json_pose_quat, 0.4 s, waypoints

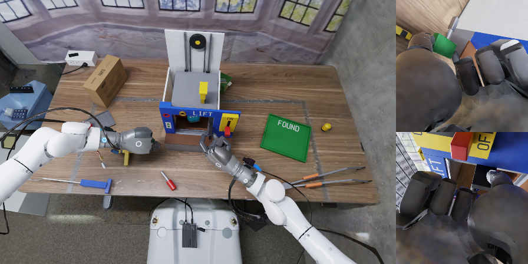R 499 -47 156, 99 13 -11, 4 -79 -62, 17, tips -49 -147 236, -48 -174 236, -21 -141 139, -5 -146 136, 10 -156 126. L 492 198 88, 58 -9 -81, 4 -99 14, 37, tips -48 140 229, -49 189 228, -19 147 133, 2 149 132, 19 156 121. Camera 150 12 880, 44 -1 -90, 1 -100 2
{"right": {"position": [0.499, -0.047, 0.156], "rotation": [0.259, -0.719, 0.197, -0.614], "gripper": 0.017, "thumb": [-0.049, -0.147, 0.236], "index": [-0.048, -0.174, 0.236], "middle": [-0.021, -0.141, 0.139], "ring": [-0.005, -0.146, 0.136], "little": [0.010, -0.156, 0.126]}, "left": {"position": [0.492, 0.198, 0.088], "rotation": [0.061, 0.950, 0.042, 0.304], "gripper": 0.037, "thumb": [-0.048, 0.140, 0.229], "index": [-0.049, 0.189, 0.228], "middle": [-0.019, 0.147, 0.133], "ring": [0.002, 0.149, 0.132], "little": [0.019, 0.156, 0.121]}}

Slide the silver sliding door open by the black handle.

{"right": {"position": [0.499, -0.046, 0.156], "gripper": 0.000}, "left": {"position": [0.545, 0.218, 0.062], "rotation": [0.007, 0.952, 0.063, 0.301], "gripper": 0.000}}
